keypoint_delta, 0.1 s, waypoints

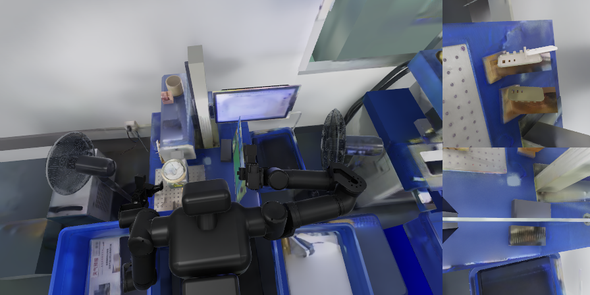R 84 1065 426, -12 88 45, 99 11 3, 4. L -414 1280 468, 16 57 81, 98 -2 -18, 107. Camera 1384, -2 89 46, 100 2 0

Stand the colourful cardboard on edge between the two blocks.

R484501504509502499501500498
